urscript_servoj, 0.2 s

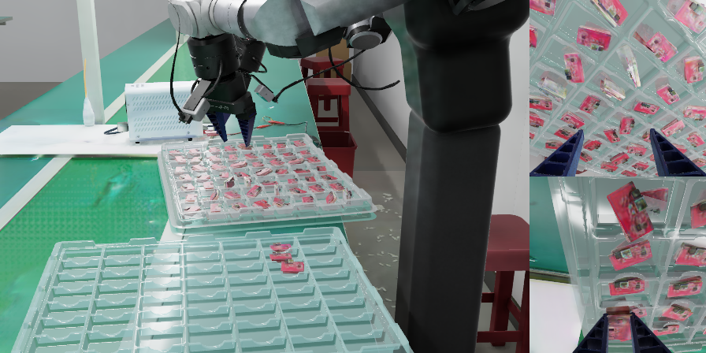R joints -16 -52 3 -94 -55 75 84, 415 -375 61, 28 10 -96, -28 96 2, 19. L joints -78 14 -56 -60 79 85 -22, 358 -95 110, -15 -20 -97, 80 -60 0, 57. Camera 283 1198 464, 1 -95 -32, -100 -1 0
servoj([-0.2855, -0.8992, 0.0547, -1.6396, -0.9663, 1.3004, 1.4641]) # right
rq_move(208) # right
servoj([-1.3695, 0.2374, -0.9852, -1.0476, 1.3793, 1.4763, -0.3804]) # left
rq_move(114) # left

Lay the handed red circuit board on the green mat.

servoj([-0.1968, -0.9259, -0.1184, -1.4341, -0.9808, 1.2208, 1.4289]) # right
rq_move(226) # right
rq_move(111) # left
